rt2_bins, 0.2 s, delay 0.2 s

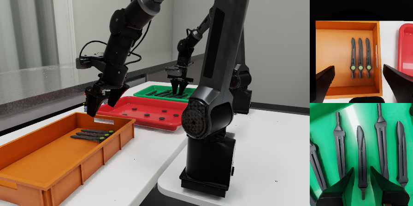R 287 -376 22, 9 19 -98, 94 -35 2, 28. L 306 207 106, 41 3 -91, 7 -100 0, 100. Camera -89 745 293, 39 -88 -27, -91 -41 0

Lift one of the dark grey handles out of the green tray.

0 128 128 128 129 127 128 243 128 128 128 128 128 128 0
